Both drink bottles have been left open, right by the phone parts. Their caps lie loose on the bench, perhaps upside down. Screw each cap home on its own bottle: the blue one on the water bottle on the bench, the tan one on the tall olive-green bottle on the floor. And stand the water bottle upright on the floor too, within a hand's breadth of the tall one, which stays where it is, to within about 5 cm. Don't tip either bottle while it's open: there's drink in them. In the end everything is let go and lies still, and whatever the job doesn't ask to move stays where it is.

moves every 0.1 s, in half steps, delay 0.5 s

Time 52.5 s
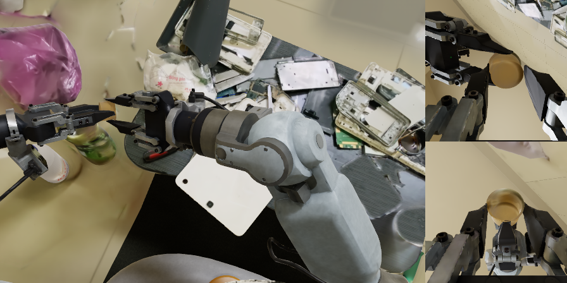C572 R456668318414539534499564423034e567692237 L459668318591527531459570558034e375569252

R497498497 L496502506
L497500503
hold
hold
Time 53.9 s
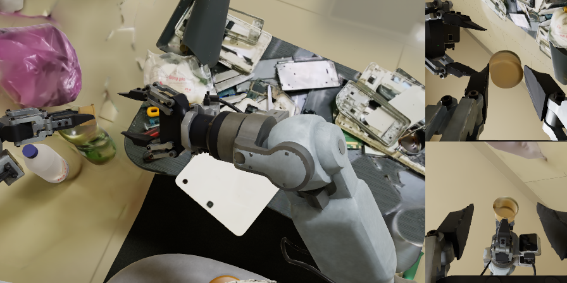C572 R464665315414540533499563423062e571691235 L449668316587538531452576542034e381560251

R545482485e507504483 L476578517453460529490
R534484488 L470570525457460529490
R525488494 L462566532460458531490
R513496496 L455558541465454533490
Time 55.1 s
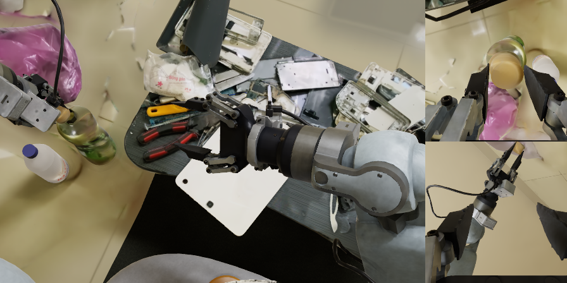C572 R484655308415539534499564423062e581690229 L424708332516598511444518419033e418551289

L497504505
hold
hold
hold
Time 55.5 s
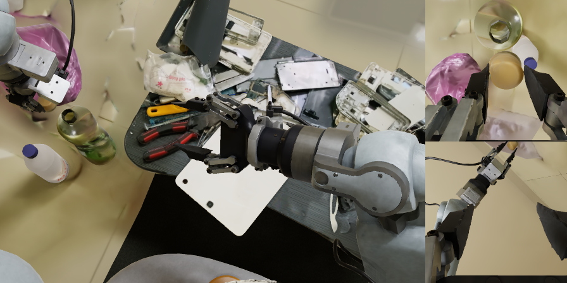C572 R484656308415539534499564423062e581690228 L416713340495600504465502406033e427556298

hold
hold
hold
L517510494
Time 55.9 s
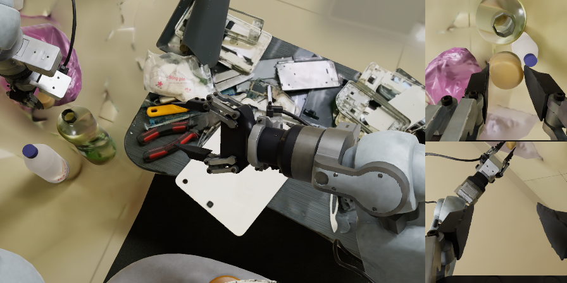C572 R484656308415539534499564423062e581690228 L415713341493600503467501406033e429557300

L536520488
L543532483
L537538483
L520538489501500502490
L506534494
L501528496e488522515
L500524500e485520511
L501518502
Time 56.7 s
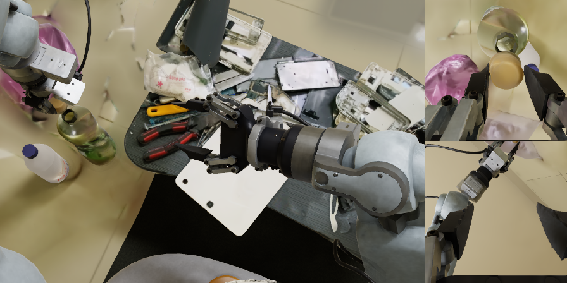C572 R484656308415539534499564423062e581690228 L421718340493600503467501406033e430560302

L501514502
L501510502
L500508500
L501504502
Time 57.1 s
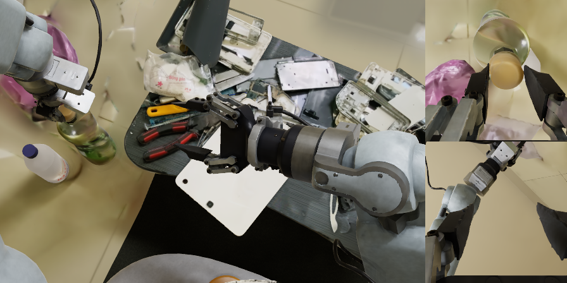C572 R484656308415539534499564423062e581690228 L422724338493600504467501406033e431564305

L499500503
L500500500
hold
L500502500
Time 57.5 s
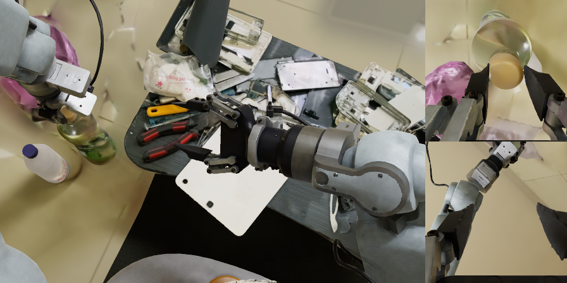C572 R484656308415539534499564423062e581690228 L423727338493600503467501406033e430566307

L500506500
L499506498
L499506498
L499506498
L499506496
L499504496
L501504496
L501504496
L499504496
L501504496
L501504496
L501504496
L501504496
L501504496
L501504496
L501504496
L501506496500508500490
L501506496500516500490
L500506494498536501490
L500506494498554501490
L498506494500566500490
L497506492499572498490e501502502
L499506490498564501490e494502500
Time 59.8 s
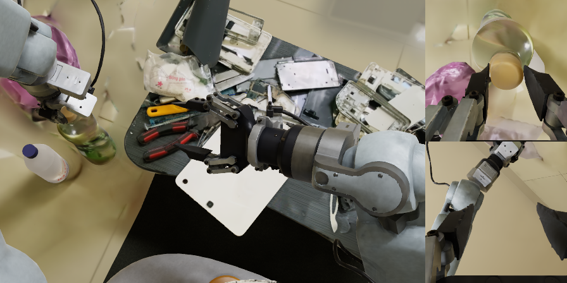C572 R484656308415539534499564423062e581690228 L422728339492600504463501407033e430567307

L500506494498556501490
L502506493497530499490
L500506494499506498490
L500506494
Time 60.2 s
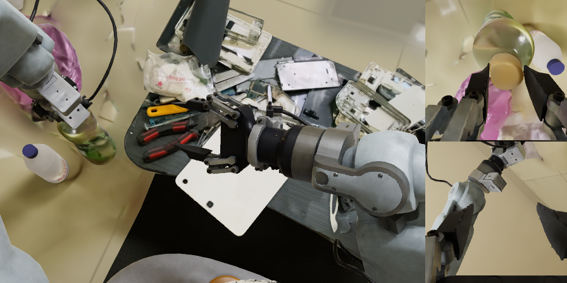C572 R484656308415539534499564423062e581690228 L422728339495600507428501431033e434566308

L500506494
L502506493
L502504493
L502504493
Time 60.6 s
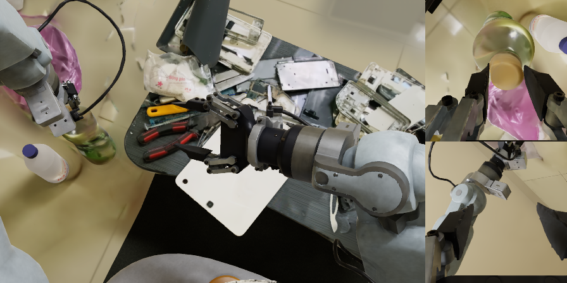C572 R484656308415539534499564423062e581690228 L422728339497600508410501456033e434566308

L502506493
L500506494
L500504494
L502504493
L502504493
L502504493
L500506494498518501490
L500506494498536501490
L500506494500552500490
L500506494500560500490
L501506491498554501490
L505506490497544499490e492506503
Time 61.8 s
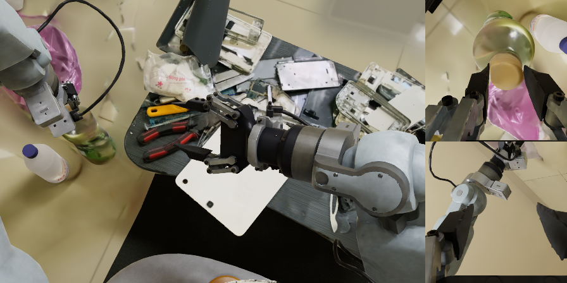C572 R484656308415539534499564423062e581690228 L422728339497600508409501459033e434566308

L503508490497524499490e487504500
L505506490
L506506487
L506506487
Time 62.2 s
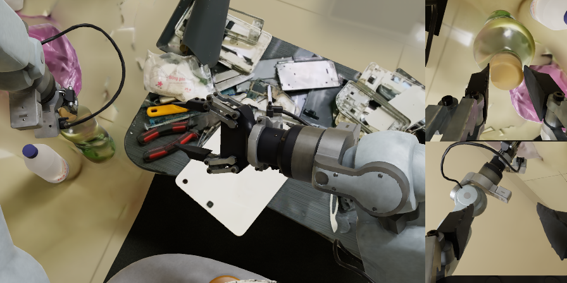C572 R484656308415539534499564423062e581690228 L421728340500600510400500496033e435567308

L506506487
L506506487
L504506488
L504506488
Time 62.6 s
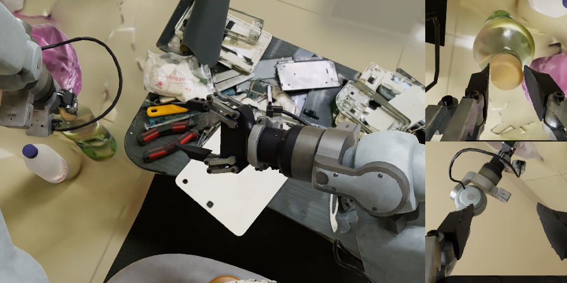C572 R484656308415539534499564423062e581690228 L421728340501600510401500511033e435567308

L506506487
L506506487
L504506488
L504506488
L504506486
L502502493
L500498500
L498496501
L498492501
L500494500
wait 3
L500500500500520500490
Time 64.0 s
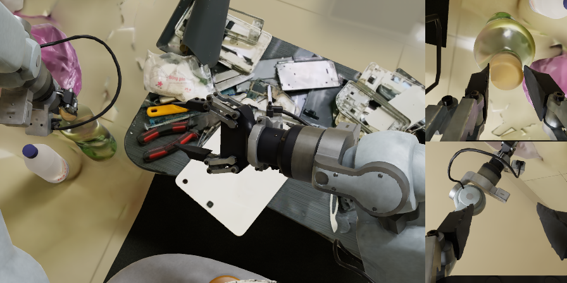C572 R484656308415539534499564423062e581690228 L421728340502600508401501511033e434567308

L500500500500540500490
L498504501500550500490
L498506501500554500490
L498506501501548502490
L496506499501542502490
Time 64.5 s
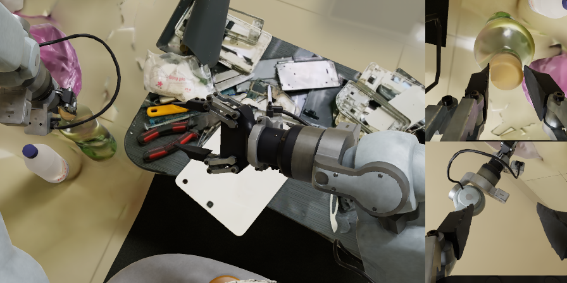C572 R484656308415539534499564423062e581690228 L421727340502600508401501514033e435567308

L497504499498534501490e499506503
L496502501498526501490e494504502
L499500504500512500490
L501500502
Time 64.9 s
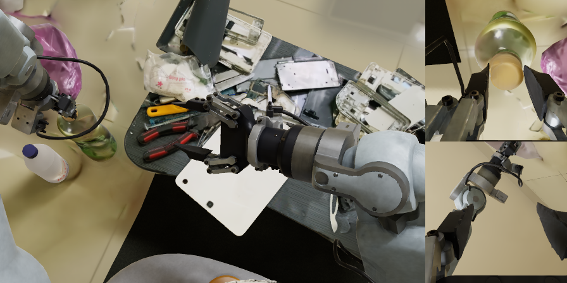C572 R484656308415539534499564423062e581690228 L421728340505600507412501548033e437568309

hold
hold
L499504503500506500490
L499506504500512500490
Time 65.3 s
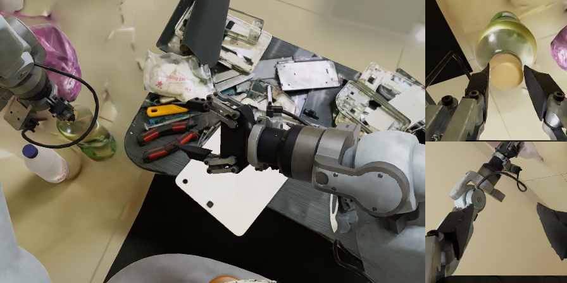C572 R484656308415539534499564423062e581690228 L421728340506600505425501566033e437569310

L499506503500528500490
L499504503502542499490
L498504501500556500490
L498504501500562500490
L498504501500564500490
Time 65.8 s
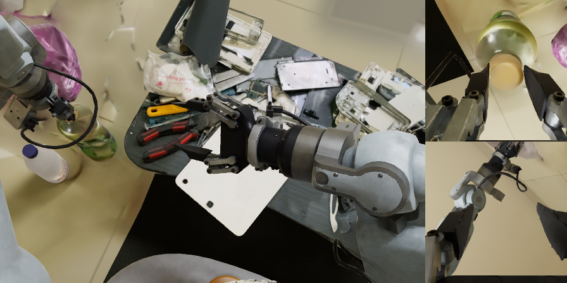C572 R484656308415539534499564423062e581690228 L421729340506600505428501569033e438569310

L497504499501566502490
L497504499501556502490e503506503
L499504498498544501490e485502501
L502502499499522498490
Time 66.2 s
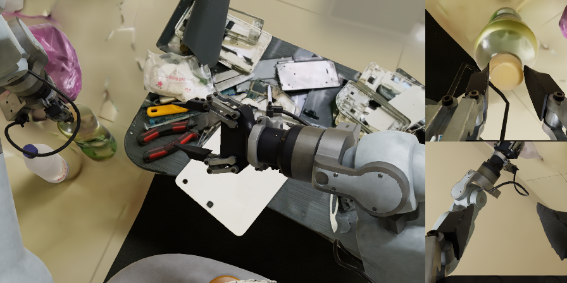C572 R484656308415539534499564423062e581690228 L421729340508600503455501589033e441571311

L504502499499506498490
hold
hold
hold
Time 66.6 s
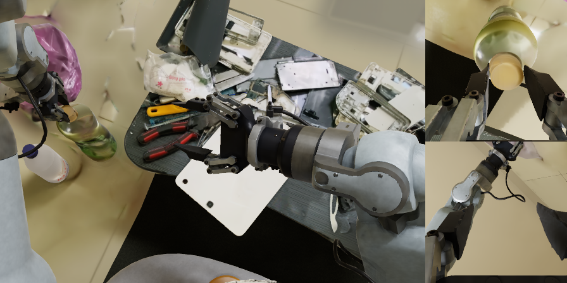C572 R484656308415539534499564423062e581690228 L421729341507600500497500600033e445573313

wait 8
L501504496500502500490
L501506496500504500490
L502506493500512500490
L501506491500520500490e478500499
L501508491498538501490e474500498
L504506492497550499490
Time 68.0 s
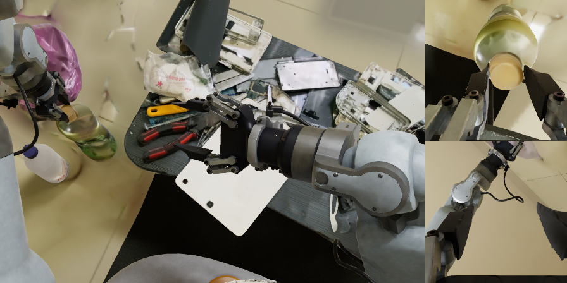C572 R484656308415539534499564423062e581690228 L421729341508600499504500600033e443573313

L504506494497562499490
L502506493497568499490e488504502
L500506494498562501490e472500497
L502506493500556500490
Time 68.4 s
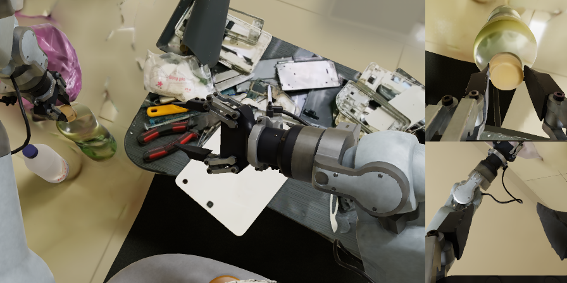C572 R484656308415539534499564423062e581690228 L420730341507600499517500599033e442572312

L502506493500530500490
L499506490497506499490e492504501
L497506491
L497506491
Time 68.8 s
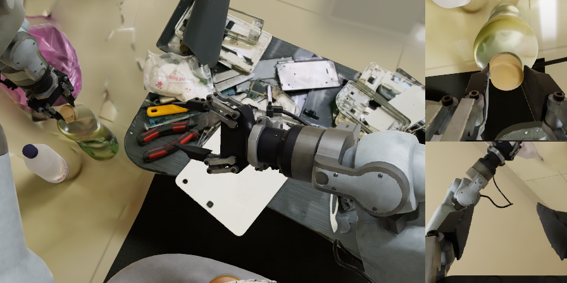C572 R484656308415539534499564423062e581690228 L421730341506600495559500581033e441573313

L499506490
L499506490
L499506490
L499506490
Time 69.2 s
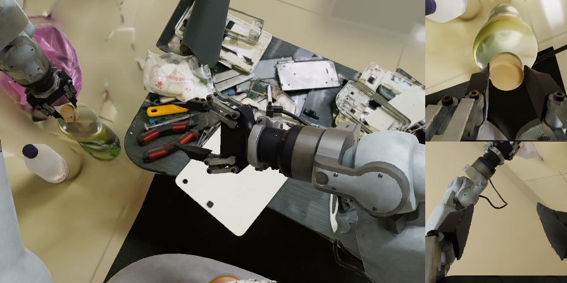C572 R484656308415539534499564423062e581690228 L421730341505600495573500568033e439572312

L497506491
L497506491
L499506490
L499506490
L499506490
L498500494
L500496500
L500492500
L501486502e470486487
L499488504e471486489
L501490510
L504492513
L503492514
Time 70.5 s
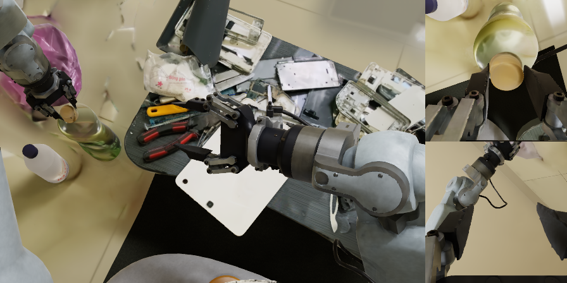C572 R484656308415539534499564423062e581690228 L421730341505600494573500568033e438572312

L502494512
L502494512
L501494510
L501496508
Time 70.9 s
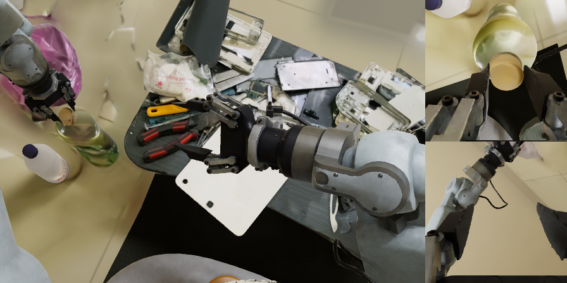C572 R484656308415539534499564423062e581690228 L421729339505600492573502568033e435571311

L500498506
hold
hold
hold
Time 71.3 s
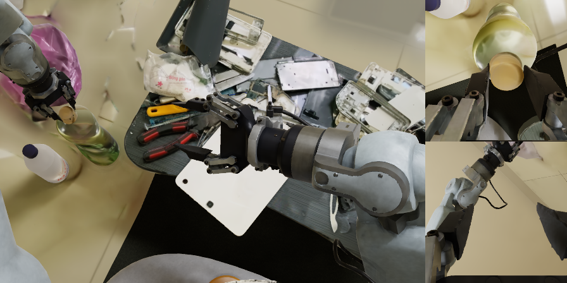C572 R484656308415539534499564423062e581690228 L421728340505600493573501568033e435571311

hold
hold
hold
hold
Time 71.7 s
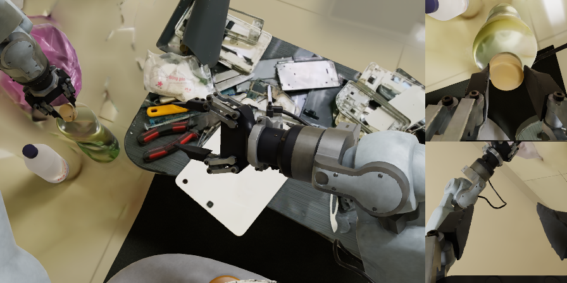C572 R484656308415539534499564423062e581690228 L421728341506600494573500568033e435571311

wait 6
L492500496
L484500495
L477500493
L474500492e466498493
L482504496e466500493
L491506499
L501506502
L503508501
L500508500
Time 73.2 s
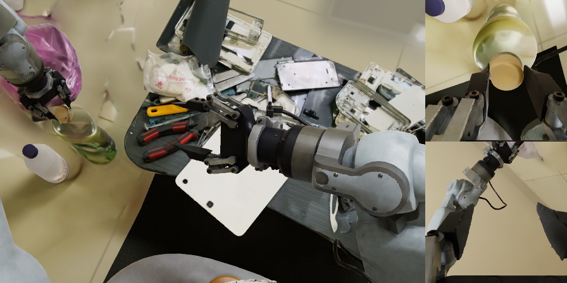C572 R484656308415539534499564423062e581690228 L418728340505600493573501568033e433571310

L499504498
hold
hold
hold
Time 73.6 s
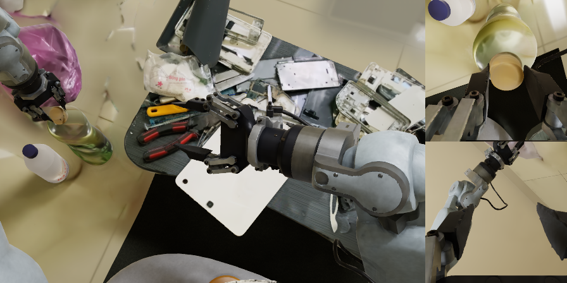C572 R484656308415539534499564423062e581690228 L416729340505600494573501568033e429571310

hold
L499502498500500500532
L500502500500500500532
L500502500500500500526
L499502498500500500510
L499488496
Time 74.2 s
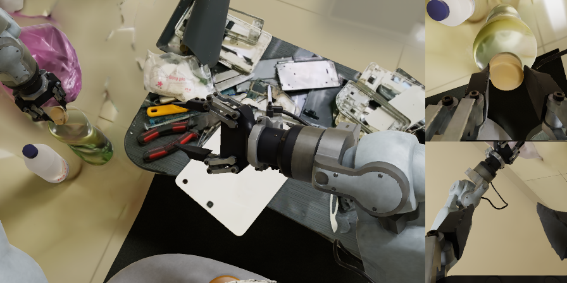C572 R484656308415539534499564423062e581690228 L416729340505600494573500568033e429572310

L499474496
L497452492
L498438488
L495432480e480442454
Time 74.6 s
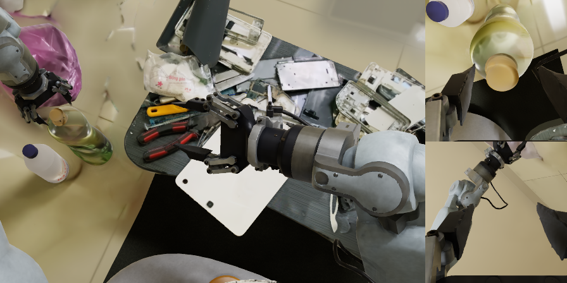C572 R484656308415539534499564423062e581690228 L416729340505600494573500568063e429571310

L494432475e474442448
L494446470
L496460470
L497480478
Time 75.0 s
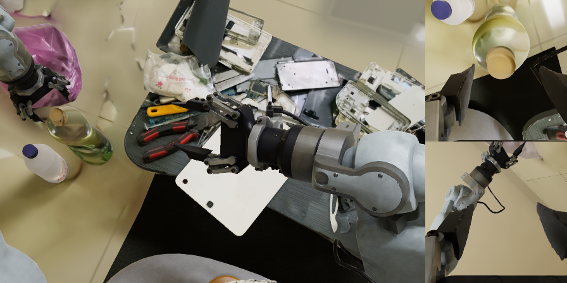C572 R484656308415539534499564423062e581690228 L416722340506600494573500568063e429566306

L499494490e489494491
L498502494e488500496
hold
hold
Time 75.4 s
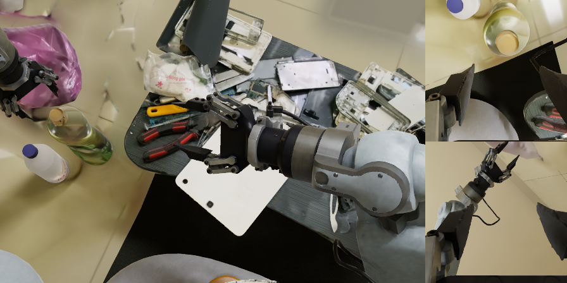C572 R484656308415539534499564423062e581690228 L415710336506600495573500568063e426556298

hold
hold
hold
hold
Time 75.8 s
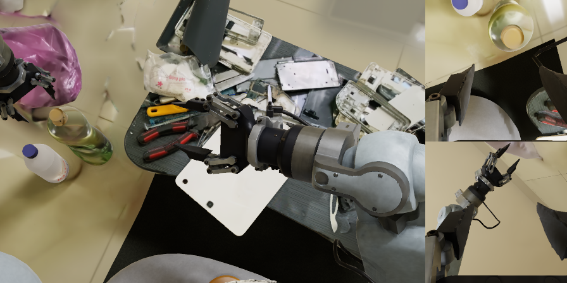C572 R484656308415539534499564423062e581690228 L415708334505600494573500568063e425554295

hold
hold
hold
hold
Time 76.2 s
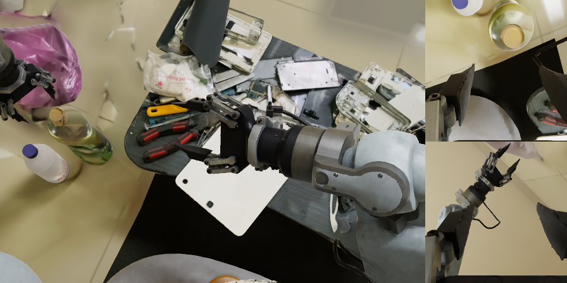C572 R484656308415539534499564423062e581690228 L415708334505600494573500568063e425554295

hold
hold
hold
hold
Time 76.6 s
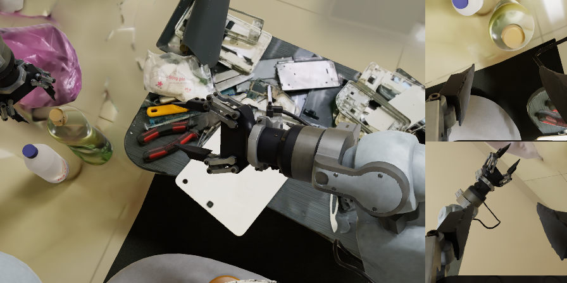C572 R484656308415539534499564423062e581690228 L415708334505600494573500568063e425554295

done
